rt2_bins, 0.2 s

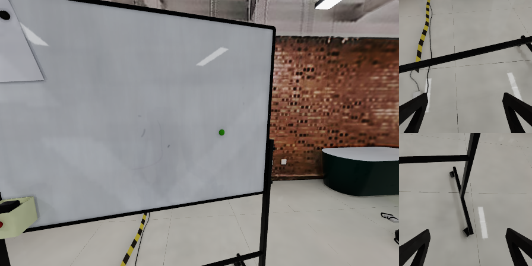R 601 -297 597, 80 -9 -59, 0 -99 15, 89. L 602 264 616, 81 -2 -59, -4 -100 -3, 89. Base. Camera 135 59 1333, 99 0 -16, 0 -100 0

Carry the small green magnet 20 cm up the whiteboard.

0 140 142 167 132 118 133 2 131 114 173 106 122 117 2 128 128 128
